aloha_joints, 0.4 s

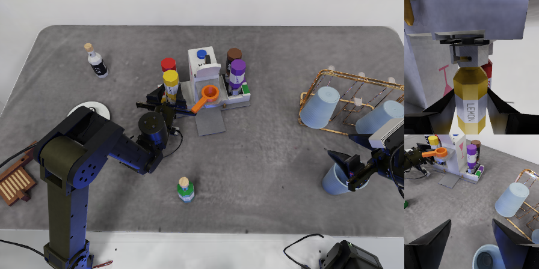R joints -29 50 53 -61 -46 -51, 233 -290 223, 64 46 -62, 58 -81 0, 58. L joints -30 123 46 78 -20 -179, 473 101 110, 99 -16 -2, 16 99 1, 40. Camera -1 -3 726, 46 2 -89, 2 -100 -1
[-0.529, 2.146, 0.805, 1.364, -0.354, -3.124, 0.43, -0.506, 0.876, 0.927, -1.057, -0.802, -0.886, 0.62]

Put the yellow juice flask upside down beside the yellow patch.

[-0.524, 2.154, 0.812, 1.382, -0.350, -3.125, 0.00, -0.506, 0.876, 0.927, -1.057, -0.802, -0.886, 0.62]
